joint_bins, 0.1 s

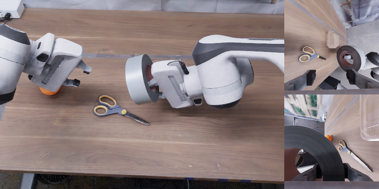R joints -55 59 68 -130 37 154 9, 512 -5 143, 0 92 -38, 1 -38 -92, 35. L joints 14 16 -5 -127 -61 112 94, 518 199 194, 2 -83 -56, 2 -56 83, 62. Camera 7 6 872, 56 2 -83, 3 -100 0

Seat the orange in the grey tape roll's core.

139 110 118 133 121 125 144 0 124 130 131 131 142 142 118 202
